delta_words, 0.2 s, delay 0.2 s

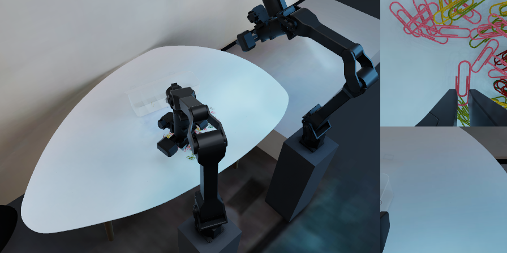R 202 814 1077, -50 66 56, 75 1 66, 86. L -22 1033 757, 0 100 0, 68 0 73, 5. Camera 1077, 0 77 63, 100 0 0

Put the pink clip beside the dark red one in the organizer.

R right 0 tipaway 0 open 1 L left 20 up 22 away 159 tipaway 22 cw 6 tipleft 7 close 5
